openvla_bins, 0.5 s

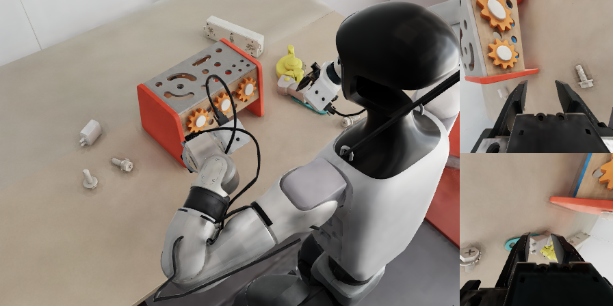R 174 -135 1008, -45 28 84, -72 -68 -16, 35. L -58 10 848, -8 5 100, 50 87 -1, 46. Camera 780, 0 -62 -78

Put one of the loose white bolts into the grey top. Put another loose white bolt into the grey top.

165 141 128 101 190 129 126 122 166 122 64 118 103 131
